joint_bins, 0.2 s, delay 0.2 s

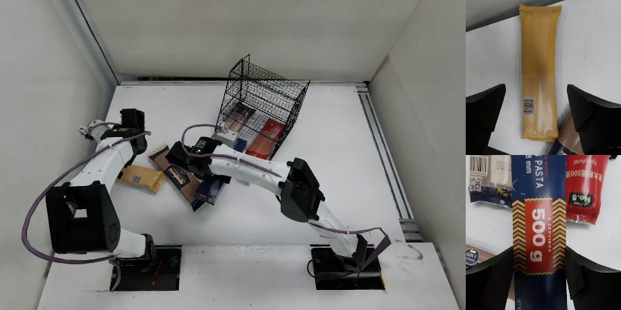R joints 64 136 127 -79 40 89, 278 83 89, 58 -26 -77, -42 -91 -1, 62. L joints 3 84 58 -42 -46 -60, 300 418 114, 22 72 -65, 95 -31 -2, 87. Camera -109 45 854, 50 0 -87, -1 -100 0

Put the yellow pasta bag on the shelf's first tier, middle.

128 129 129 127 129 128 66 128 128 128 128 128 128 255
